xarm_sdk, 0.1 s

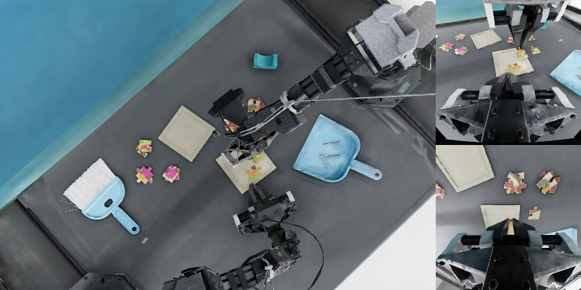R 68 -77 36, 0 4 -100, -6 -100 -4, 7. L -11 -14 16, 84 -28 -47, -32 -95 0, 0. Camera -37 123 1396, 12 -10 -99, -67 -74 0
right.set_servo_cartesian([67.5, -77.3, 36.5, -177.8, 0.2, -3.6])
right.set_gripper_position(86)
left.set_servo_cartesian([-11.0, -14.2, 16.2, 179.8, -62.1, -18.5])
left.set_gripper_position(0)

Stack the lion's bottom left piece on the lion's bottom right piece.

right.set_servo_cartesian([77.4, -111.3, 34.7, -178.6, 0.1, -3.7])
right.set_gripper_position(0)
left.set_servo_cartesian([-9.1, -12.3, 12.4, 180.3, -61.4, -18.0])
